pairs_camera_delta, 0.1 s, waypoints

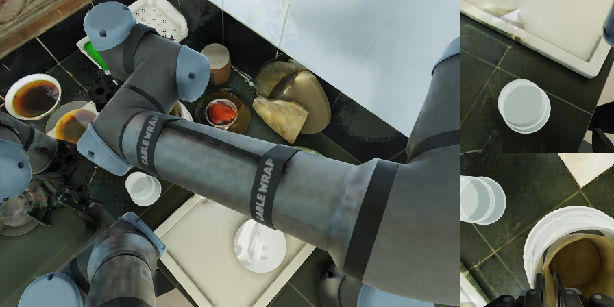R -177 -72 689, 1 39 92, -21 -90 39, 15. L -287 78 653, 40 44 81, -26 90 -36, 88. Camera 759, 1 -38 -93

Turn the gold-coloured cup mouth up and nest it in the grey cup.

R: position x=+1 y=+0 z=+2 rotation rx=-0.6 ry=+0.4 rz=+0.0 grip=-1 | L: position x=+0 y=+0 z=+0 rotation rx=+0.1 ry=-0.4 rz=+0.0
